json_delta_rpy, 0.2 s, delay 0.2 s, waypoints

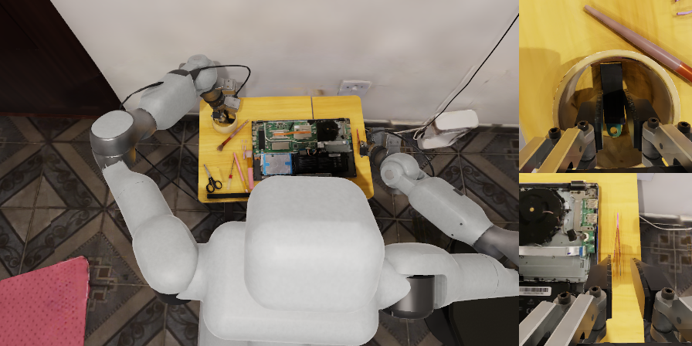R 469 -280 75, 57 6 -82, 9 -100 0, 20. L 558 201 23, -1 -14 -99, -100 9 0, 17. Camera -36 53 1285, 30 1 -95, 5 -100 0

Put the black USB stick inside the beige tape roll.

{"right": {"position": {"x": 0.2, "y": -0.4, "z": -0.1}, "rotation": {"roll": 0.2, "pitch": -0.1, "yaw": 0.0}, "grip": 0.20}, "left": {"position": {"x": -0.4, "y": 1.1, "z": -10.5}, "rotation": {"roll": 0.2, "pitch": 0.0, "yaw": -0.3}, "grip": 0.00}}
